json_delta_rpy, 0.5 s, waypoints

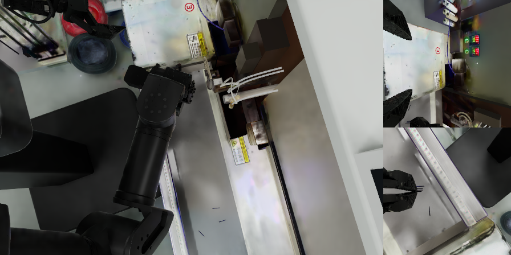R 311 -34 20, 0 -1 -100, 64 77 0, 0. L 268 219 179, 81 -14 -57, -17 -99 1, 95. Camera 280 -243 887, 6 15 -99, 94 -34 0

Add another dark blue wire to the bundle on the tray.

{"right": {"position": {"x": -2.0, "y": 2.3, "z": -3.8}, "rotation": {"roll": 0.1, "pitch": 0.1, "yaw": 0.2}}}
